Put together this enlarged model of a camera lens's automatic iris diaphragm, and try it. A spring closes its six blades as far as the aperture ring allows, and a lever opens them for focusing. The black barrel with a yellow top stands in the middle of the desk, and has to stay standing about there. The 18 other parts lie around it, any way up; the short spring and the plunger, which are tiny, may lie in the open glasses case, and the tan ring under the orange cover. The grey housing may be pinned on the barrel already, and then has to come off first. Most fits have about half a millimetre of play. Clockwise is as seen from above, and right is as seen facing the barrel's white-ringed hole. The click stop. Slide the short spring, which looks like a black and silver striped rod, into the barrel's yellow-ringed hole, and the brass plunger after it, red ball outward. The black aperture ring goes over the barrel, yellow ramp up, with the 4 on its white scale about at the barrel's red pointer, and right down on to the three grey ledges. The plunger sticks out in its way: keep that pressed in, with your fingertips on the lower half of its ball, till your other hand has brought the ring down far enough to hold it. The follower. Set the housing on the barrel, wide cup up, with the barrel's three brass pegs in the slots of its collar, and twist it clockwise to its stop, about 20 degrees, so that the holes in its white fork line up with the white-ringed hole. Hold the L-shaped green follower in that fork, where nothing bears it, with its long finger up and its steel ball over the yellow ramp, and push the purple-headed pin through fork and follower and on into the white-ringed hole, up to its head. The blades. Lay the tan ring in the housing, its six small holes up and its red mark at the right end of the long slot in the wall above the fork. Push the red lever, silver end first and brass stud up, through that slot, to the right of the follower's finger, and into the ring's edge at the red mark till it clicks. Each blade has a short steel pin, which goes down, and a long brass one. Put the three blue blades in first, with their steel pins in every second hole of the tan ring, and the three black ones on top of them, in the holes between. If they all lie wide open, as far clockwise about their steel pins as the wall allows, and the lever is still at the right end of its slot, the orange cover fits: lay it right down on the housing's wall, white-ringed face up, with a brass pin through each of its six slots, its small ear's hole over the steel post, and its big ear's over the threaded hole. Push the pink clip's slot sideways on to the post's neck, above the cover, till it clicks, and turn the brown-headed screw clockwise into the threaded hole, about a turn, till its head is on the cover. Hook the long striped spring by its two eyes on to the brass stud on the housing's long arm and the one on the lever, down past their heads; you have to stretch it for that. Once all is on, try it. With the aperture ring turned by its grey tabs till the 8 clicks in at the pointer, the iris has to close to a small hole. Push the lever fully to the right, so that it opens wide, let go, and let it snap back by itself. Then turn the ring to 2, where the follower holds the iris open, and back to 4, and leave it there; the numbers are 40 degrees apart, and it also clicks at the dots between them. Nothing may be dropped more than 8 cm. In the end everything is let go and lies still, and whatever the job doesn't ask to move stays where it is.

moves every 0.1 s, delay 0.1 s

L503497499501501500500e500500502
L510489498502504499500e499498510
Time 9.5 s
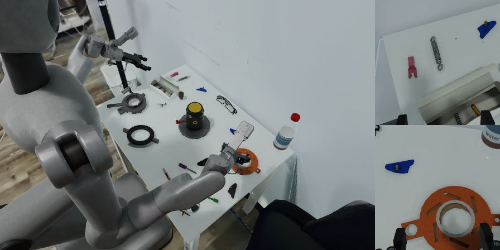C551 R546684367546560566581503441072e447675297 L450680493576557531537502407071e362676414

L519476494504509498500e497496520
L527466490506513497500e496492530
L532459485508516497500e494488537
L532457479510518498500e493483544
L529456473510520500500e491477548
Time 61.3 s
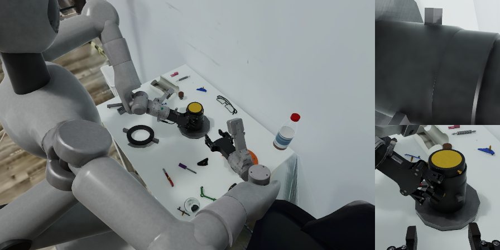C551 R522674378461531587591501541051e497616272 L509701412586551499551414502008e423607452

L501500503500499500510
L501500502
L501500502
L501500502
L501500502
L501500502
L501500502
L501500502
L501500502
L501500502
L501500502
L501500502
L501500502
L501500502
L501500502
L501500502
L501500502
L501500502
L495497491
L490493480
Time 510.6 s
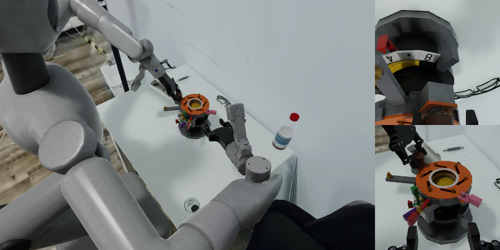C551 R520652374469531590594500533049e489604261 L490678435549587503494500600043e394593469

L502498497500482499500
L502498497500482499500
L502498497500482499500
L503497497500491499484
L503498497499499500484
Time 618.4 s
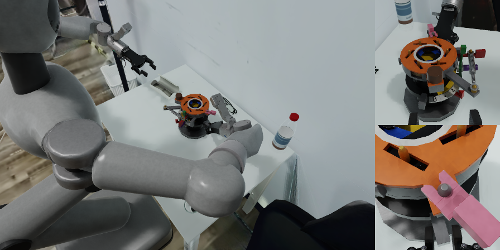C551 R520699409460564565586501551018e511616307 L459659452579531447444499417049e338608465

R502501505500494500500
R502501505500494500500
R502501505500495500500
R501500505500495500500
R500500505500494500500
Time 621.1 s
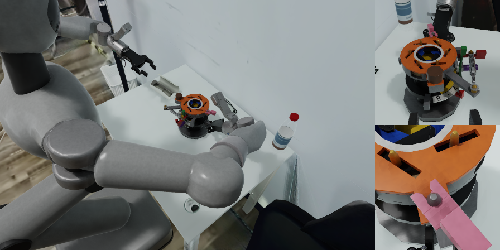C551 R521699411457564564583500556018e511617311 L459659452579531447444499417050e338608465

R500501498
R501501498
R501501498
R501501498
R500501498
R500501498
R501501498
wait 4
R502499497499500500507
R503497496499500500507
R508489489500500500505
R512481484
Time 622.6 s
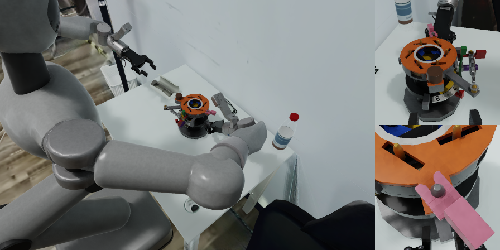C551 R521698409457564563583502556023e511616309 L459659452579531447444499417050e338608465

R517471480
R517463480
R517457481
R516455484
R510471492
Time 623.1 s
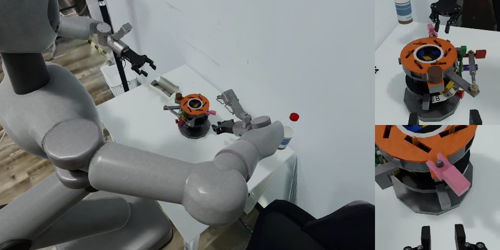C551 R528683398456565562583503556024e510609300 L459659452579531447444499417050e338608465

R505488500
R499497502
R499498502
R499498502
R500498502
R500498502
R500498502
R500498502
R500498502
R501498502
R501498502
hold
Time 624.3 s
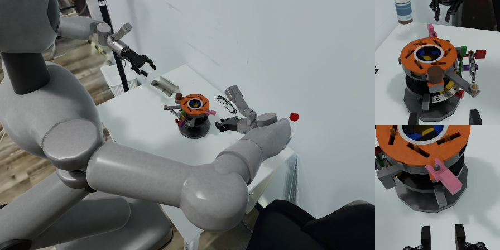C551 R530678396457564563583501556024e510607298 L459659452579531447444499417050e338608465

hold
R496511507
R493523512
R488531514
R488533513
R487530513
R488525512
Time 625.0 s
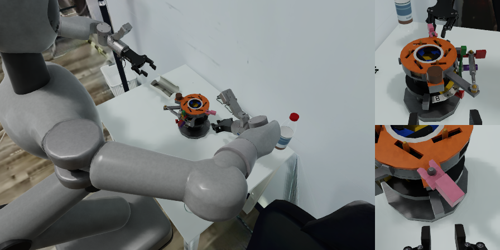C551 R527689403457564564583500555024e511611303 L459659452579531447444499417050e338608465

R491518508
R492514507
R493512507
R493510507
R495509505
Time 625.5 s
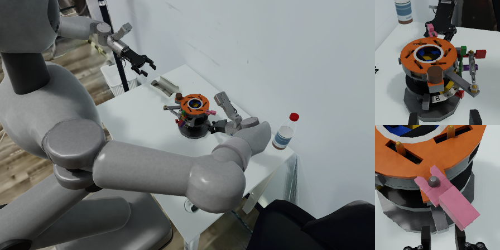C551 R523696408457564564583501555024e511615308 L459659452579531447444499417050e338608465

R496508504
R496507504500499500500
R496506504
R496506503
R498504502499499500493
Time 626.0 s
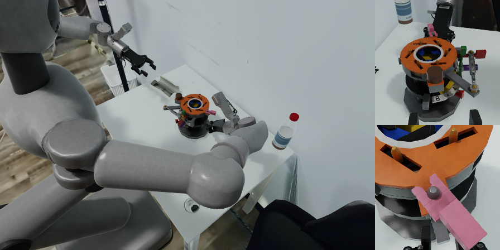C551 R522698410457564563583501556024e511616311 L459659452579531447444499417050e338608465

R500503501499498500493
R500502501500498500495
R501502501
R500503500
R499502500
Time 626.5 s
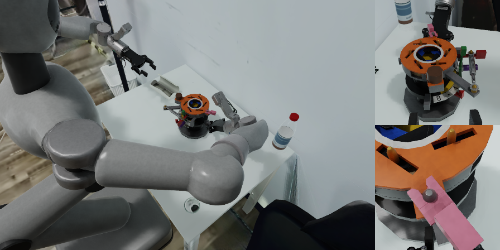C551 R522699411456564562582500558018e511617312 L459659452579531447444499417050e338608465

hold
hold
R500500499500499500507
R502498497500499500507
R507490490500500500505
R513482483
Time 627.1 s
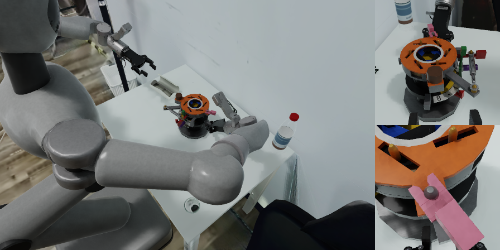C551 R522698410455564562581501558023e511616312 L459659452579531447444499417050e338608465

R518471479
R518464479
R518458480
R517456481
R511473490
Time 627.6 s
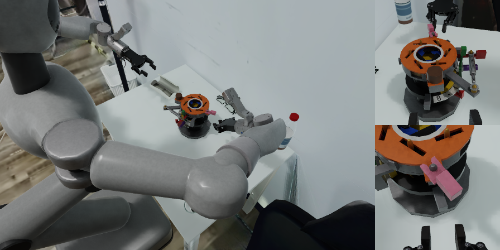C551 R530683399455564562581501558024e511610304 L459659452579531447444499417050e338608465

R504490498
hold
hold
hold
hold
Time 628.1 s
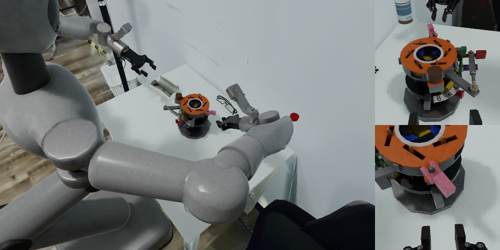C551 R531678398455564562582500558024e511607301 L459659452579531447444499417050e338608465

hold
hold
hold
hold
hold
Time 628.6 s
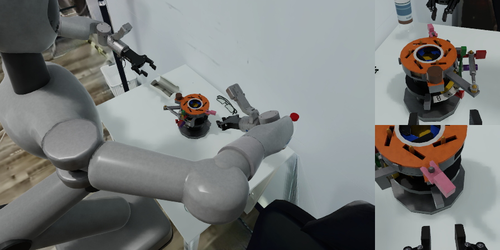C551 R531678398455564562582500558024e511607301 L459659452579531447444499417050e338608465

hold
hold
hold
hold
hold
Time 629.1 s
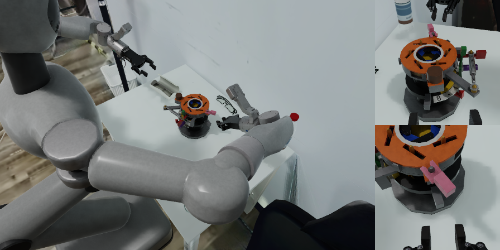C551 R531678398455564562582500558024e511607301 L459659452579531447444499417050e338608465

done
